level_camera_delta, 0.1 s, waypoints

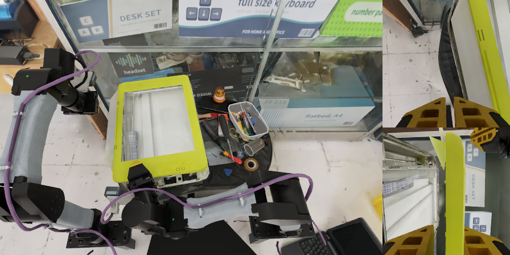R -169 625 254, -39 10 92, -3 -99 10, 15. L -322 578 432, 3 92 40, 100 -2 -3, 3. Camera 852, -1 85 53, 100 1 0

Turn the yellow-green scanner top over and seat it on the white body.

R507502513503502501485 L516503543508493502499
